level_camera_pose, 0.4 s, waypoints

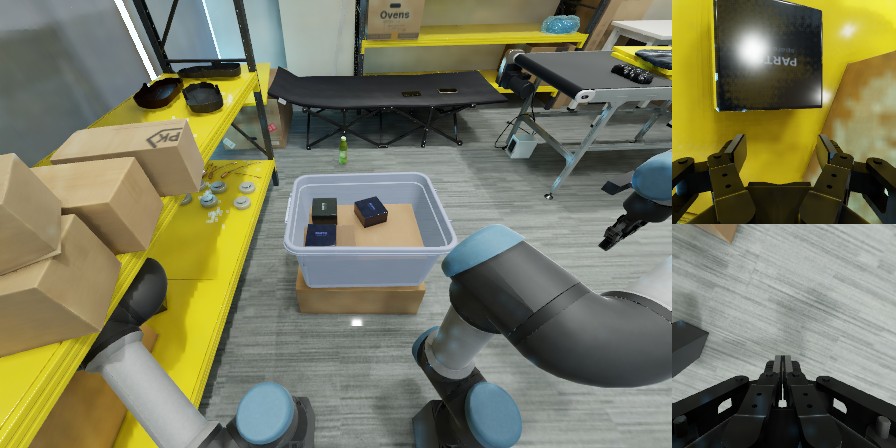R 675 537 441, 0 100 0, 91 0 41, 1. L -844 922 505, 34 90 -28, 41 -41 -81, 60. Camera 1240, -1 72 69, 100 2 0
R669634360500600500591500541001 L289730376534590472541459419060

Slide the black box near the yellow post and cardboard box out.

R669634360500600500591500541000 L291743377529588463548453426060
